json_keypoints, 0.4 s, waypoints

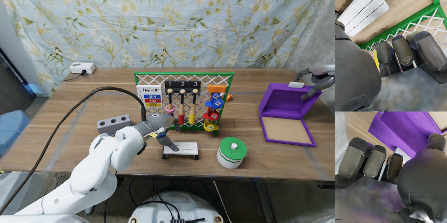R 563 -518 180, 10 -3 -99, -98 17 -10, 74, tips -64 -119 236, -64 -210 237, -22 -139 139, -2 -145 134, 13 -153 126. L 378 8 103, -1 -28 -96, 100 -4 1, 68, tips -60 132 219, -62 215 220, -21 151 135, -3 156 125, 14 163 110. Camera 24 20 630, 69 2 -73, 1 -100 -2
{"right": {"points": [551.0, -514.4, 299.1, 608.8, -525.5, 184.5, 516.7, -510.0, 175.0], "thumb": [-63.9, -118.8, 236.3], "index": [-64.1, -209.6, 237.4], "middle": [-21.5, -139.3, 139.3], "ring": [-2.1, -144.9, 133.6], "little": [12.8, -153.1, 126.4]}, "left": {"points": [378.7, 41.6, 218.7, 421.8, 6.4, 103.7, 334.2, 10.0, 103.2], "thumb": [-60.1, 132.1, 219.3], "index": [-62.5, 215.5, 220.1], "middle": [-20.7, 150.5, 135.4], "ring": [-2.8, 155.9, 125.4], "little": [14.4, 163.1, 109.8]}}

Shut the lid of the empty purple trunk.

{"right": {"points": [474.6, -501.9, 296.8, 538.6, -514.1, 185.1, 444.6, -498.5, 171.1], "thumb": [-63.8, -119.4, 236.3]}, "left": {"points": [378.3, 42.4, 218.8, 422.9, 7.4, 103.8, 332.7, 10.9, 103.2], "thumb": [-59.9, 132.6, 219.3], "index": [-62.2, 214.8, 220.2], "ring": [-2.8, 156.0, 125.3]}}
